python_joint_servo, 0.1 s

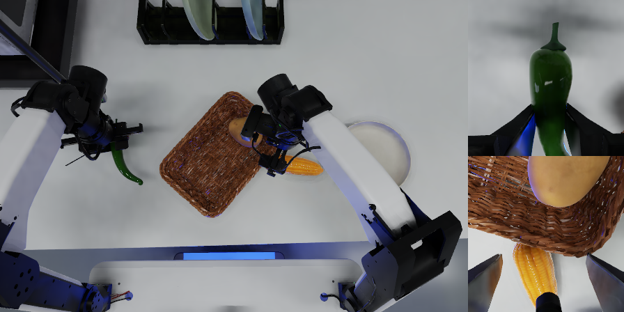R joints 27 112 95 -70 -1 -40, 340 -126 90, 1 4 -100, 92 -40 -1, 73. L joints -8 106 88 -72 0 -18, 342 251 96, -2 0 -100, 17 -98 0, 25. Camera 154 -20 767, 24 0 -97, -1 -100 0
right.servo_j([0.479, 1.957, 1.660, -1.223, -0.019, -0.695])
right.gripper.move(0.073)
left.servo_j([-0.137, 1.855, 1.537, -1.249, 0.007, -0.308])
left.gripper.move(0.025)

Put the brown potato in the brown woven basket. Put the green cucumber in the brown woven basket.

right.servo_j([0.441, 1.877, 1.550, -1.221, 0.005, -0.925])
right.gripper.move(0.074)
left.servo_j([-0.238, 1.891, 1.584, -1.261, 0.004, -0.258])
left.gripper.move(0.010)
